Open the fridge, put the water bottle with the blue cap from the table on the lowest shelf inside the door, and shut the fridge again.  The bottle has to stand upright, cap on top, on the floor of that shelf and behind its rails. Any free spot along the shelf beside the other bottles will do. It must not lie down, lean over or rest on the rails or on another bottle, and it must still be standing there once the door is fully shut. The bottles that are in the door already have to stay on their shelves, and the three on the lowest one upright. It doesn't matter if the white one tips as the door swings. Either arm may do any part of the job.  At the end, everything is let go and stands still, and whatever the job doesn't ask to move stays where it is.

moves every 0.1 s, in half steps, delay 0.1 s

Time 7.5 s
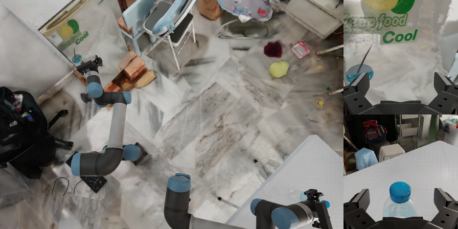C575 R670721205590543507508500400085 L361754411467529590592489537085

R508502505 L315488453526526526500
R504498504 L353488452520520526500
R502498504 L387490457516516521500
R500498504 L426492468511510515500
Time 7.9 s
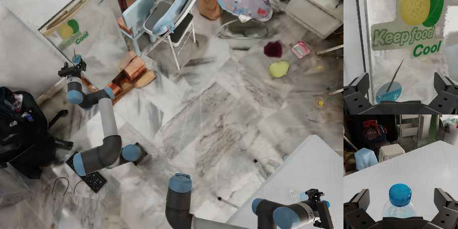C575 R671722205590542507508500400085 L340753406475517595596496527085

L457494480507506511500
L479496488503504506500
L490498495
L496498498
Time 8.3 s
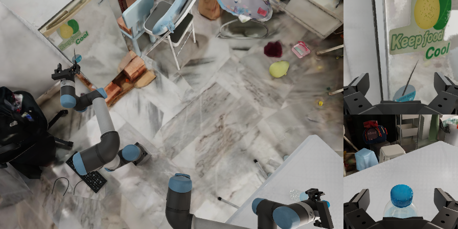C575 R671721206590542507508500400085 L334752404476514596597499524085

hold
hold
hold
hold
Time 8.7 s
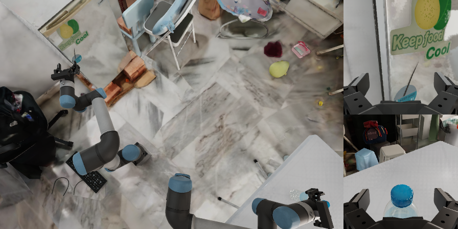C575 R671721206590542507508500400085 L334752404477513596597499524085

hold
R500500500500500500460 L498510506498506500500
R500500500500500500460 L493518509496510500500
R500500500500500500460 L484540523490524499500
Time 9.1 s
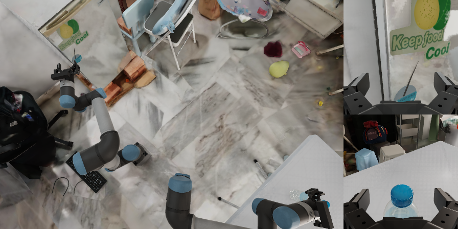C575 R671721206590542507508500400085 L334752404478513597597500522085

L473560532484534499500
R500500500500500500460 L460586545476550498500
R500500500500500500460 L449606554470562498500
R500500500500500500460 L447614558468566497500
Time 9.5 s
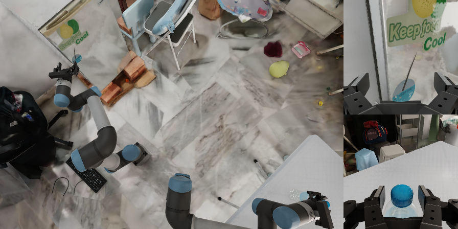C575 R671721206590542507508500400045 L331760409493521598600501507085

R500500500500500500460 L449614558468566497500
R500486500500500500469 L465600561474556498500
R500472500500500500472 L481584565480548496500
R498440502500500500472 L497560560488534497500
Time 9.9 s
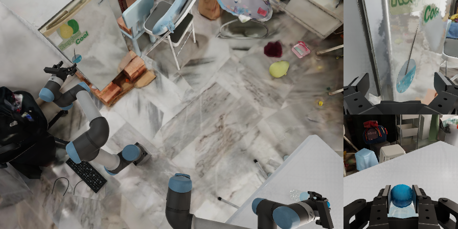C575 R671720206590542507508500400028 L325774417521534592598499478085

R498412504500500500472 L512540555492522497500
R475406532500490500490 L518524548496512498500
R453410560500482502490 L525514542498506500500
R421436602500470502490 L524508528
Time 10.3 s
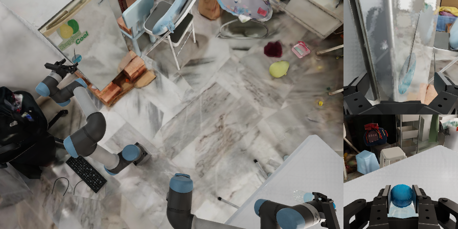C575 R669711207590542509510500400028 L327778422527535590596498472085

R395462634500460502490 L521504516
R375480658500454500490 L526502498500498500500
R361492673500448500490 L533500487500494500500
R355502679500446500490 L548500472500492500500
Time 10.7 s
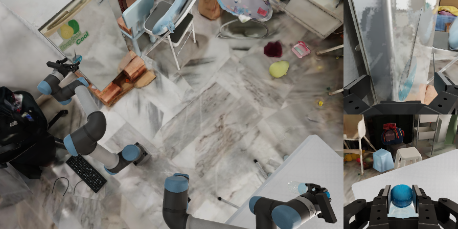C575 R657706223587542524526500403028 L329778424527535590596498472085

R351508682500446500490 L561498461500488500500
R351518682500444500490 L578498448498486500500
R351526682500444500490 L593496439498484500500
R353538681500444500490 L612496429498480500500
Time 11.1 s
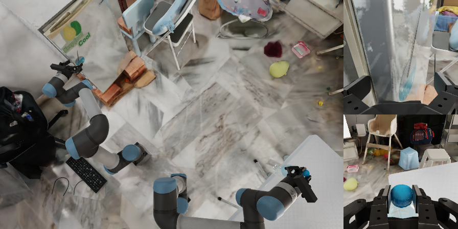C575 R637707248579542545550500413028 L337778418521536591598498478085

R353548681500444500490 L629496424500478500500
R355562677500444500490 L649494422500476500500
R357572675500444500490 L663494423500474500500
R362586671500444500490 L672496430500472500500
